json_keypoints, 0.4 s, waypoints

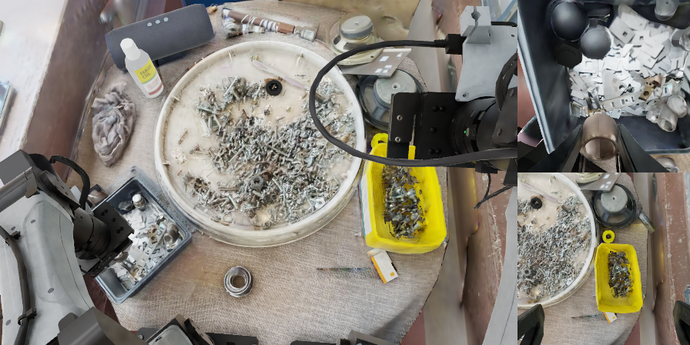R 271 -170 317, 47 0 -88, 1 -100 1, 98. L 144 264 82, -3 -4 -100, 77 -64 0, 26. Camera 58 1 718, 35 6 -93, 8 -100 -4
{"right": {"points": [214.5, -170.1, 422.9, 270.4, -111.1, 316.6, 271.6, -229.3, 317.4]}, "left": {"points": [148.4, 268.1, 201.4, 161.9, 248.8, 81.5, 126.5, 278.6, 81.7]}}

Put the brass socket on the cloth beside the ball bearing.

{"right": {"points": [214.4, -170.1, 422.9, 270.5, -111.0, 316.8, 271.7, -229.2, 317.5]}, "left": {"points": [152.1, 267.7, 219.6, 163.3, 255.1, 99.5, 136.8, 277.3, 99.7]}}
